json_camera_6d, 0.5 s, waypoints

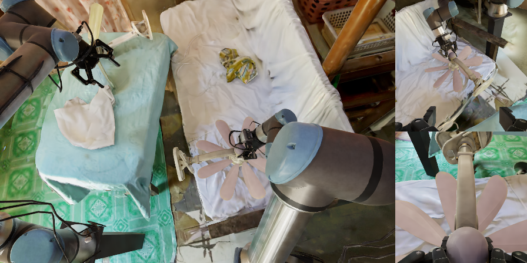R 188 89 1074, -41 44 80, -15 -90 41, 49. L -296 -187 810, 63 52 57, -50 84 -20, 88. Camera 1026, -5 -39 -92
{"right": {"position": [0.188, 0.089, 1.074], "rotation": [-0.901, -0.045, -0.432, -0.153, -0.898, 0.412], "gripper": 0.049}, "left": {"position": [-0.296, -0.187, 0.810], "rotation": [0.586, 0.160, -0.794, -0.505, 0.839, -0.204], "gripper": 0.088}}

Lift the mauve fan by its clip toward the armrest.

{"right": {"position": [0.185, 0.087, 1.068], "rotation": [-0.911, -0.034, -0.412, -0.152, -0.899, 0.411], "gripper": 0.009}, "left": {"position": [-0.296, -0.188, 0.811], "rotation": [0.586, 0.159, -0.795, -0.504, 0.839, -0.204], "gripper": 0.088}}
